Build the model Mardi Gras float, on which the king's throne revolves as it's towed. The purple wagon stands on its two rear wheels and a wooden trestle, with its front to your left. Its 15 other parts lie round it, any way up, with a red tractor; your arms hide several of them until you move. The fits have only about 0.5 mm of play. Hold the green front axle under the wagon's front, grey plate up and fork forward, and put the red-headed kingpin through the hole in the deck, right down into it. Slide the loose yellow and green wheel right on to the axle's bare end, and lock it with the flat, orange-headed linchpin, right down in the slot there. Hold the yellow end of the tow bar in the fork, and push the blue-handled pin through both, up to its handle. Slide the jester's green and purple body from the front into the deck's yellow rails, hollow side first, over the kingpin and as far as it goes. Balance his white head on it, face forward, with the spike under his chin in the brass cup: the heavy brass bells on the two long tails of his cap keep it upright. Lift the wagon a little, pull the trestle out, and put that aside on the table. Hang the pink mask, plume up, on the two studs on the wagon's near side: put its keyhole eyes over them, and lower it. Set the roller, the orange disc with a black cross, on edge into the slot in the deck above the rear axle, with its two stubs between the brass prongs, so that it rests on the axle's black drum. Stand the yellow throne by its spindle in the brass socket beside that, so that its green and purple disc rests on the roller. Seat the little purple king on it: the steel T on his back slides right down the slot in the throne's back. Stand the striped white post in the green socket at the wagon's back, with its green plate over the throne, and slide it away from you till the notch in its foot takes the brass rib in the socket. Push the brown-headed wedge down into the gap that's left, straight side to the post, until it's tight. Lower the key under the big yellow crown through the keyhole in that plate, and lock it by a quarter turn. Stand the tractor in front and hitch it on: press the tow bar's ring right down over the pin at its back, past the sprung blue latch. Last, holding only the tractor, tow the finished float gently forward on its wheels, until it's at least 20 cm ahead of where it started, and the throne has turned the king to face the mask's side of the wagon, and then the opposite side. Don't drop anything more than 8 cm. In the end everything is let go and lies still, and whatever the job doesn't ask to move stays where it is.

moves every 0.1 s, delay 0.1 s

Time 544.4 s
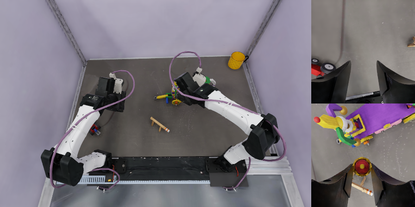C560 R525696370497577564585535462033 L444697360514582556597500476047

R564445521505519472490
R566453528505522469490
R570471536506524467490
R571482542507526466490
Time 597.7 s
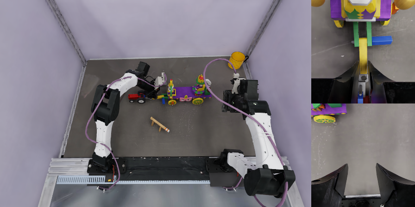C560 R583696354502580560600501495053 L493728393569572500503497400014

L503487504503501497500
L503490504503500497500
L503493504502500497500
L503496504
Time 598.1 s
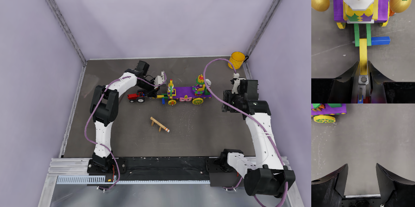C560 R583696354502580560600501495053 L493725394570572502503500400014

L503499503
L503500503
L503500503
L502500503
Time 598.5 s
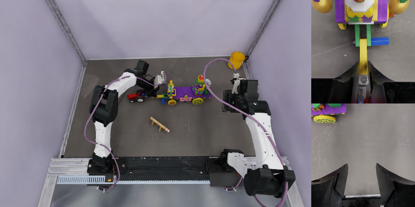C560 R583696354502580560600501495053 L493724394570571502503500400014

L502501503
L502501502
L500503499
L498505497498500502500
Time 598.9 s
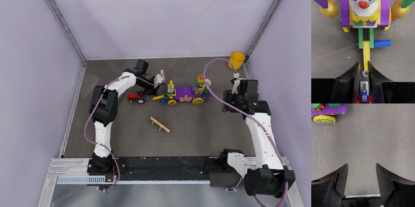C560 R583696354502580560600501495053 L494723395573569503502502400012

L498505496498500503500
L498505496498500503500
L498506496497500503500
L498506496497500502500
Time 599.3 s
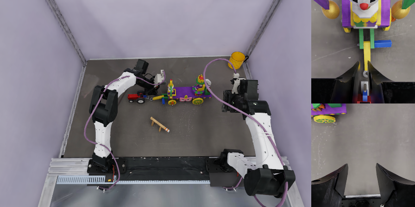C560 R583696354502580560600501495053 L495722396573568504502503400012

L497506497498500502500
L497507498
L498507498
L499507499
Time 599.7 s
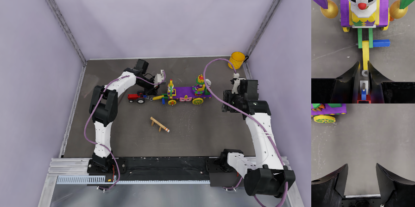C560 R583696354502580560600501495053 L494722395572569503502501400012

L499506500
L498506500
L498506500
L499506500
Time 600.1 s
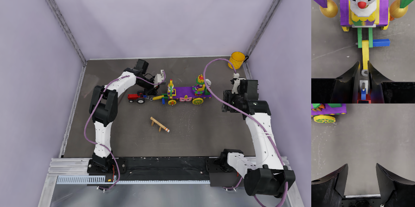C560 R583696354502580560600501495053 L494722395572569503503501400012

L500505499
L500504499
hold
hold
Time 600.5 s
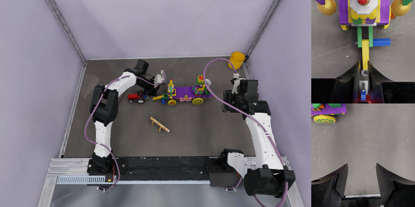C560 R583696354502580560600501495053 L494723395571570502503500400012

hold
hold
hold
hold
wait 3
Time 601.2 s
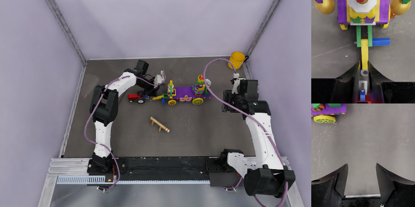C560 R583696354502580560600501495053 L494724394571570502503500400012

hold
R499498500499503502460 L503497503501499497490
R499496500497505503460 L505495504502498494490
R498494502496508505460 L507493504502498491492
R498493504495510507484 L509488504502498488500
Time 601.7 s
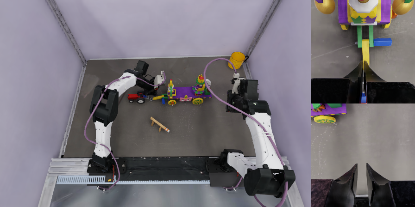C560 R583695354502580560600502494012 L494725395572570503503501400000

R497492505493514509491 L513479506503498483500
R497492505492517511500 L514472507504498479500
R496491508489522514500 L516464508505499473500
R496491510488526516500 L519456508506500469500
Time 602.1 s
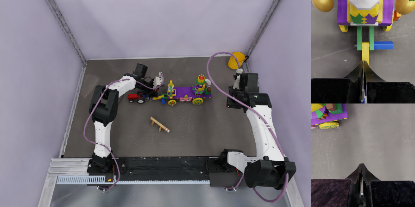C560 R582692357502583556598510483000 L495727395578562505505501400000

R495494516485533519500 L519451507506503465500
R495496521483539520500 L518449503506505464500
R496502526481542520500 L515454501505507468500
R497507529480544519500 L512460499504507473500
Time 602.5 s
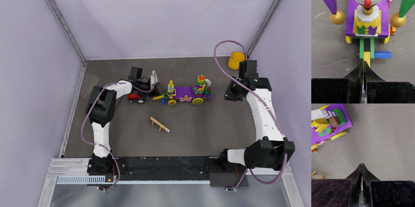C560 R580689366501589546587522456000 L498723395591540507507500400000

R499515529480545517500 L515465499503506481500
R500520529479546516500 L517474498501505487500
R503526530479547513500 L518482497499504492500
R505531530479548511500 L518489496498503495500
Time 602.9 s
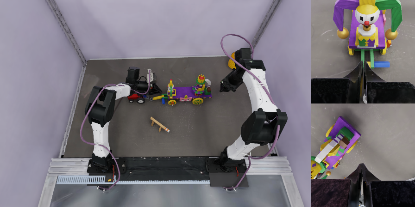C560 R578693379500595530560524424000 L501717396597525505505502400000

R508539529480547509500 L515494493498504497500
R509544528480546507500 L512497492498504498500
R510547523482540505500 L508498495498503498500
R510548520484533503500 L506498496498503498500
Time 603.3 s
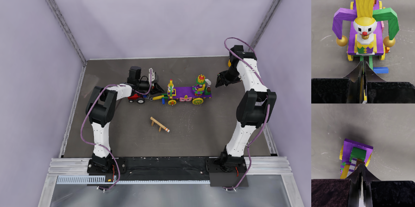C560 R578703391499599516527516405000 L504716396597523504504502400000

R507543508488521501500 L506498496498503498500
R505536502493512499500 L505498496498503498500
R504525496495506499500 L505497496498503498500
R502521490494503499500 L505497497498502498500
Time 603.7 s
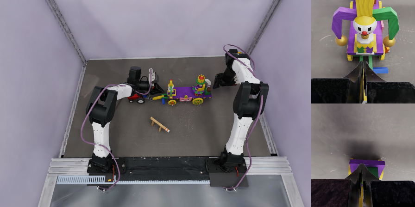C560 R579718398499600505504505400000 L504716395597523504503501400000

R503515489494503499500 L505496498
R502512489494502499500 L504495500
R503510489494502499500 L502496501
R503508489494502498500 L500497502
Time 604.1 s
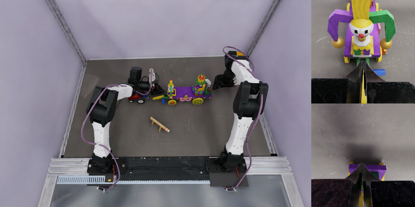C560 R579720398499600506503506400000 L505716394598522501502499400000

R503508489494502499500 L500497503
R503508488494502499500 L500498502
R503508489494502499500 L500499502
R502506490494501499500
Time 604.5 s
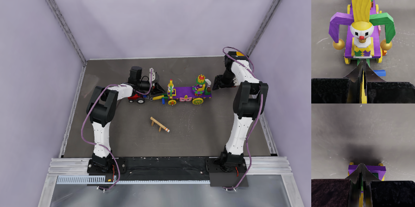C560 R579721397499600505503505400000 L505715394598521501502499400000

R502504493496501499500
R501502495497501500500
R500499498
R500498499
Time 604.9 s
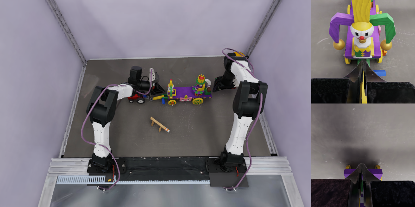C560 R579723396500600501502501400000 L505715394598521501502499400000

hold
hold
R500498502
R500498502
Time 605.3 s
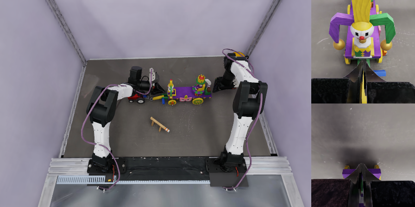C560 R579723395500600499501499400000 L505715394598521501502499400000

R500498502
R500498502
R500498502
R500498502
R500498502 L502500502
R500499502 L504499503501499500500
R500499502 L506500503
R500499502 L508500502
L509501502
L509501502
L508501503
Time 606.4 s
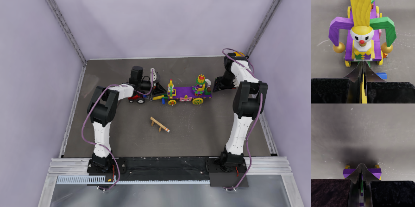C560 R579722395500600500501500400000 L507715395598521501501500400000

L508501503
L508501502
L509501502
L509500502
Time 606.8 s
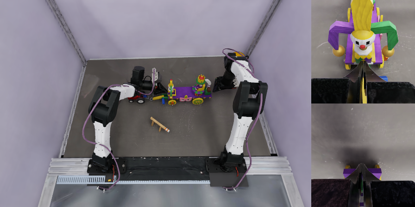C560 R579722395500600500501500400000 L509715395598521502502500400000

L510500502
L510500502
L510500501
L510501501
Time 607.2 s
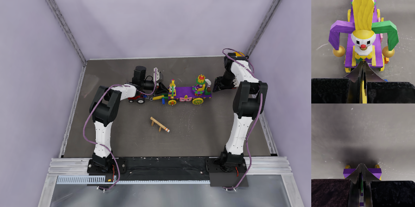C560 R579722395500600500501500400000 L511715395598521502502500400000

L510501501
L510501501
L509501500
L506501501
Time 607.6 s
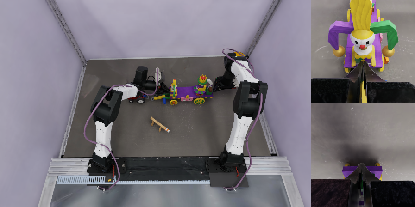C560 R579722395500600500501500400000 L513715395598521502502500400000

L504500501
L503500501
L502501502
L502500502
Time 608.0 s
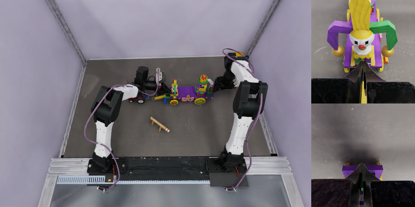C560 R579722395500600500501500400000 L514715395598521502502500400000

L502500501
L502500501
L502500500
L502500500
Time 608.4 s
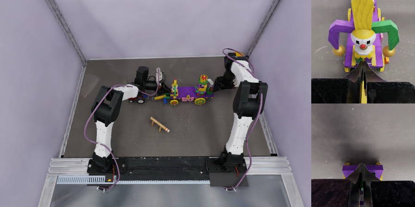C560 R579722395500600500501500400000 L514715395598521502503500400000

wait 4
L500500500
R500500500 L499501501
L499501500
hold
hold
hold
R500500499 L498501499
L498501498
R502496497 L493502498499500501500
R504492496499499501500 L489502498
R507488497 L483503496499501502500
R509483497499497501500 L477504495498501503500
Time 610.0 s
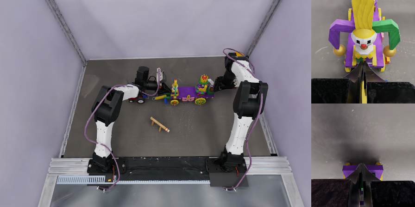C560 R580722395500600500501500400000 L515716395598521503503501400000

R511482495502492500500 L469508492497501505500
R511484491503487499500 L461510491496501507500
R508486483506478498500 L451514489496500510500
R506484479510472496500 L446517485497500513500
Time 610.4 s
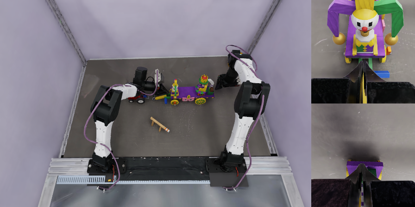C560 R583719396499600503507503400000 L509720396596526503503500400000

R503477471515464494500 L444517484497500514500
R502470471520459492500 L444517483497500515500
R502467470522456490500 L452515488498499512500
R502468470522454488500 L460510494499498510500
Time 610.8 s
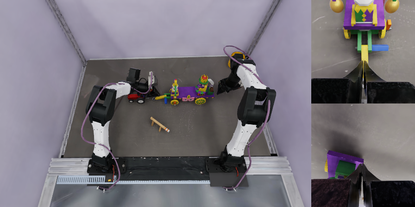C560 R582715385500599511536510407000 L496725395593538503503500400000

R503472471521454486500 L479503497501499506500
R503476470520455485500 L494499498501499503500
R503478469519456483500 L497498497
R502479469519456481500 L496497497499499500500
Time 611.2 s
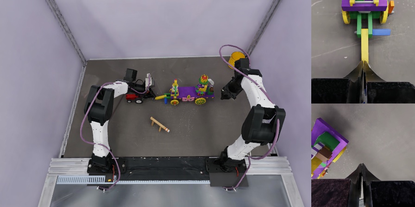C560 R583707373502596529571519432000 L491728395590543505504501400000

R501478470519457480500 L497496496
R500478470519459479500 L497497495
R500480475518465481500 L496497494
R500482479516470483500 L496497494
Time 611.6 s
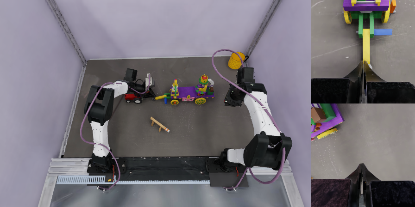C560 R583701361503589545593514466000 L491728395590543505505503400000

R499486486513477486500 L496497494
R499490490511481488500 L497497494
R498493494509486491500 L497497495
R499494497508490493500 L497496496
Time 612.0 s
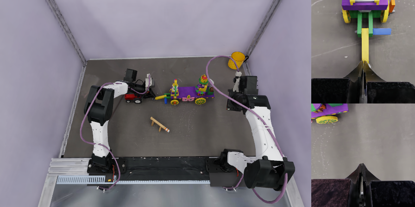C560 R583697354503584555599505487000 L491728394590543505505502400000

R499495501507493495500 L498497498
R499497503505495497500 L499499498
R500499504504497498500
R500499505504498498500
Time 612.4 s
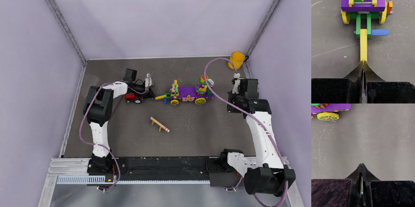C560 R583695353503582558600502493000 L490727394590543505505501400000

R500500505504498499500
R500499505504498499500
R500499504503498499500
R499497504503499499500
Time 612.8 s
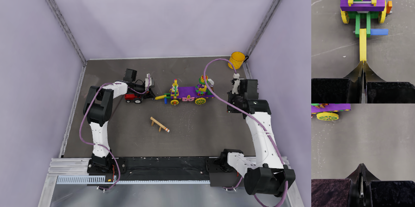C560 R583696353503581558600501494000 L490727394590543505505501400000

R499498503
hold
hold
hold
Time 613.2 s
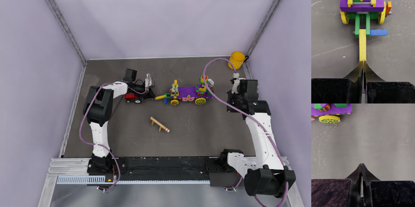C560 R583695354502580561600501495000 L491727393590543504504501400000

hold
L504502503499500502532
L509504505498499503532
L509504505499499502528
L508503508
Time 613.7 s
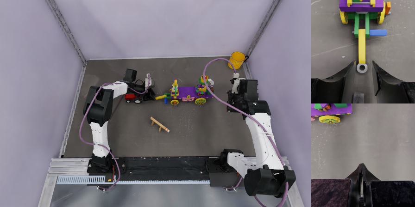C560 R583695354502580561600501495000 L491727393590543504505499400031

L512507508
L517509510503499502500
L522511510503499502500
L523512510504499502500
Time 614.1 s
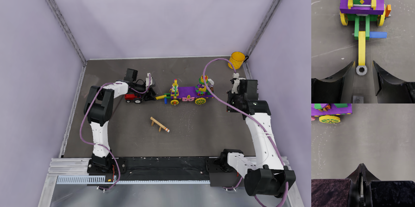C560 R583695354502580561600501495000 L492727393590543504505497400032

L521513509503499502500
L518514508502500503500
L512513508502499503500
L509510509503499503500
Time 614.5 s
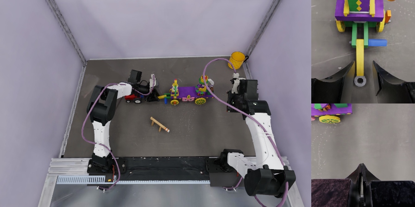C560 R583695354502580561600501495000 L497729392591542502504497400032

L506506510504499503500
L506505510504499503500
L506505510504499503500
L506505510504499503500
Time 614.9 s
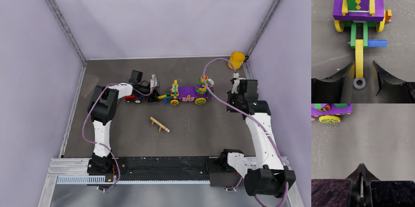C560 R583695354502580561600501495000 L498730392590543502504496400032

L505505509504499502500
L503504506503499501500
L501502503
L500500502
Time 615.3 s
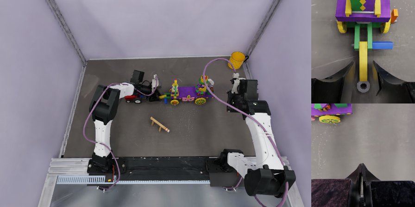C560 R583695354502580561600501495000 L499731394590544504505499400032

hold
hold
L500500498
L500501498
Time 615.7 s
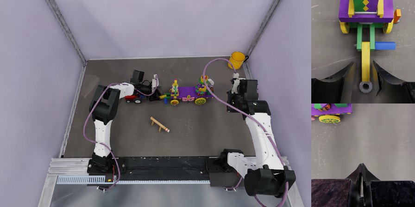C560 R583695354502580560600501495000 L499731395590544505505501400032

L500501497
L499501498
L500501498
L499501498
L500501498
L500501496499501500495
L500501494499501500495
L500501494499501500495
L500501495499501500495
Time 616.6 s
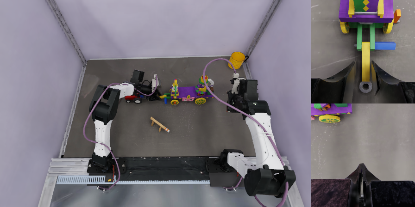C560 R583695354502580560600501495000 L499732395590544505505500400028

L501499496499501500495
L501498497500501500495
L501498497500501500495
L500498497500500500495
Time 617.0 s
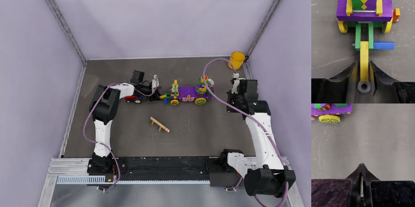C560 R583695354502580560600501495000 L499732395589544505505500400022

L500498498499500500495
L499498498499500500495
L500496500500500500495
L500496501501500500495
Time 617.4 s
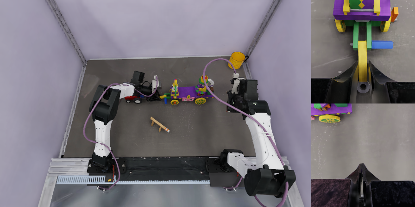C560 R583695354502580560600501495000 L499733394589545504505499400015

L500496501501500500495
L500496501501500500495
L500496501500500500495
L498494500500500500508
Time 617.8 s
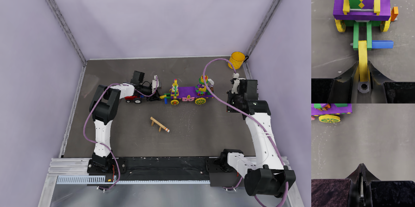C560 R583695354502580560600501495000 L499733394589545504505499400014

L496491500
L495489501
L495486502
L494484503
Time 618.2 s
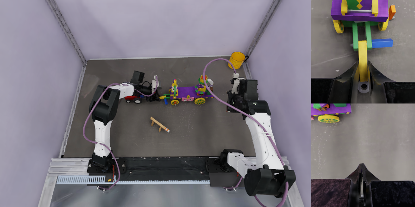C560 R583695354502580560600501495000 L499732393589546503505497400014

L494481504
L492481504
L492480503502501497500
L491480504503501496500
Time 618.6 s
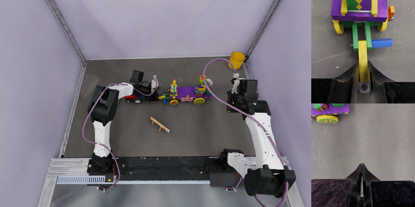C560 R583695354502580560600501495000 L497731392588548503506496400014

L491480505503502496500
L493481506504502495500
L494481507505502495500
L497481507505502495500
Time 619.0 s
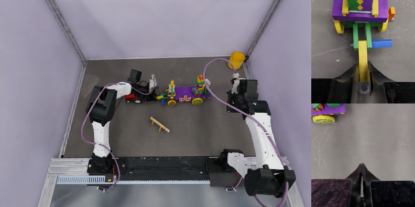C560 R583695354502580560600501495000 L494731392587549504507495400014

L500481507505502494500
L501481507505502494500
L502482507504502494500
L502483507504502494500
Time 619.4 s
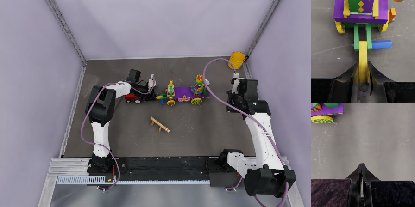C560 R583695354502580560600501495000 L493730392587549504507496400014

L502483507504502494500
L502484506504502495500
L503485506504502495500
L503487505504501496500
